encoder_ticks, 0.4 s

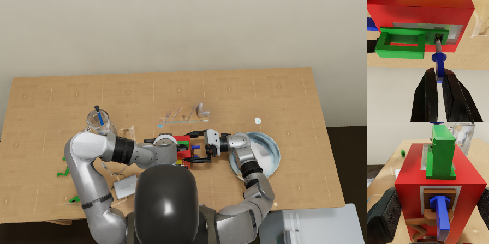R joints -33 -34 27 33 37 -18 78, 259 -47 116, 0 99 -13, 100 0 -2, 72. L joints -121 42 -102 -34 12 20 -70, 260 14 189, 50 -1 -87, -2 100 -2, 6. Camera -42 -15 1046, 39 -3 -92, -4 -100 1
1675,1658,2355,2421,2469,1846,2937,72,672,2526,892,1660,2186,2281,1251,6

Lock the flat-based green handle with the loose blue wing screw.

1675,1658,2355,2421,2469,1846,2937,32,677,2522,887,1660,2192,2286,1254,0
